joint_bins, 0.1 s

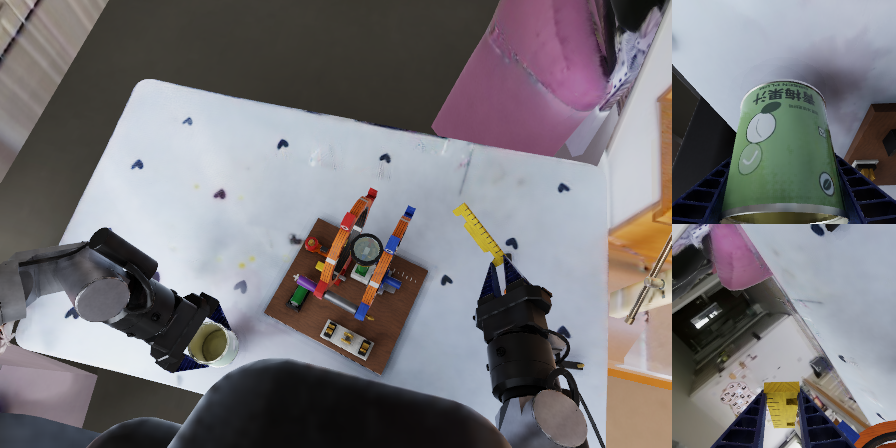R joints 2 -59 36 -129 -146 -45 -63, 410 -241 190, 90 3 -43, -38 53 -76, 25. L joints -19 85 -54 -119 93 44 -11, 175 226 84, -11 -41 -90, 96 -27 0, 73. Camera 140 -12 915, 36 8 -93, 23 -97 0

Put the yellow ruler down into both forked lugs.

120 131 130 133 130 129 123 0 130 131 130 132 136 128 138 78
